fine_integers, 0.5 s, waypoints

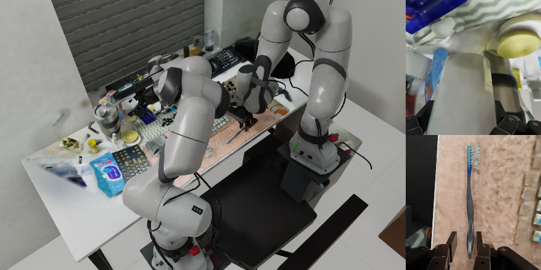R 281 -259 30, -7 -2 -100, 99 13 -7, 30. L 650 147 130, 47 69 -55, -83 55 -2, 80. Camera -364 530 1176, 49 -40 -77, -63 -78 0
28096,-25884,3021,-20427,-23381,956,3002,64960,14694,12975,-10553,19350,5456,8016

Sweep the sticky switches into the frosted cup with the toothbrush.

28548,-25645,2756,-20512,-23188,885,2982,64539,14755,15394,-10347,19255,5806,3945
